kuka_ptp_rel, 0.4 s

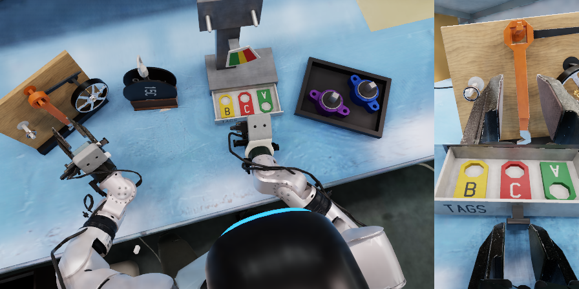R joints -10 -17 27 -22 43 39 -54, 303 -96 19, 81 -8 -58, -9 -100 1, 20. L joints -30 47 -56 24 -34 -43 70, 350 297 141, 82 48 31, 53 -84 -10, 28. Camera 80 40 720, 27 -6 -96, -23 -97 0

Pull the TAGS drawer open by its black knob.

R: PTP_REL {A1 -0.18, A2 -0.02, A3 -0.24, A4 -0.13, A5 0.25, A6 0.25, A7 0.22}
R: GRIP(42.2)
L: GRIP(28.5)
